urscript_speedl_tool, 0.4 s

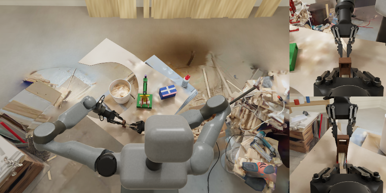R -114 1256 427, -79 55 26, 30 -3 95, 17. L -166 1230 444, 77 60 -24, -31 1 -95, 29. Camera 1295, 0 88 47, 100 1 0

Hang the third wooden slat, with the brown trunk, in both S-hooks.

speedl(in_tool([-0.006, -0.001, -0.011, 0.00, 0.00, 0.00]), a=5) # right
rq_move(255) # right
speedl(in_tool([0.004, -0.002, 0.001, 0.00, 0.01, 0.01]), a=5) # left
rq_move(255) # left
